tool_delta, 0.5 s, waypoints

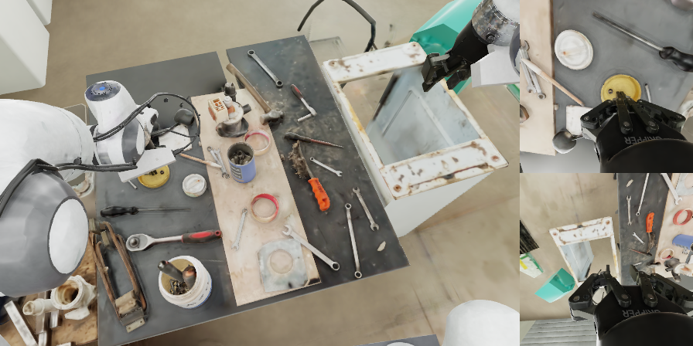R 376 508 473, -1 99 17, -99 1 -12, 49. L -315 831 440, 1 100 0, -89 0 -45, 4. Camera 843, 0 89 46, 100 0 0

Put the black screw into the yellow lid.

R500500500500500500499 L501501482499499500515
